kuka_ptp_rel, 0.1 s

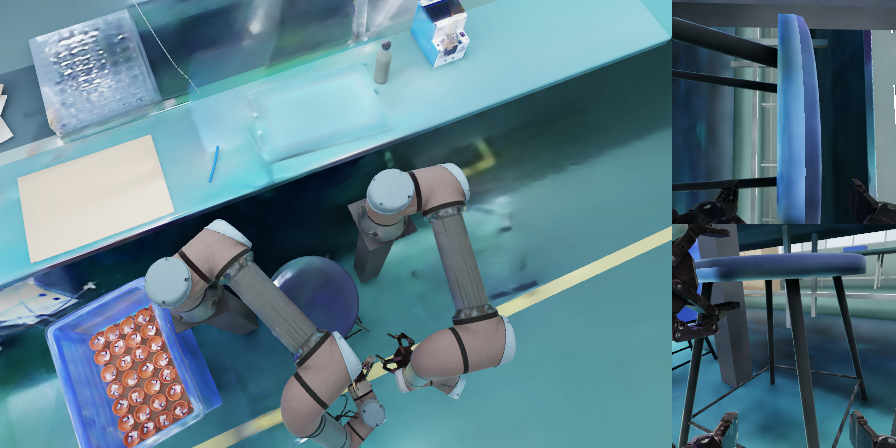R joints -101 7 74 -107 -132 -15, -338 -189 305, 77 54 -33, 56 -83 -5, 88. L joints -68 7 55 -61 -72 -89, -246 -31 423, 100 5 1, -1 -1 100, 88. Camera -340 4 1962, 30 -13 -95, -40 -92 0

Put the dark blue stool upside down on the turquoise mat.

R: GRIP(87.2)
L: PTP_REL {A1 0.05, A2 -0.11, A3 0.36, A4 -0.25, A5 0.05, A6 0.00}
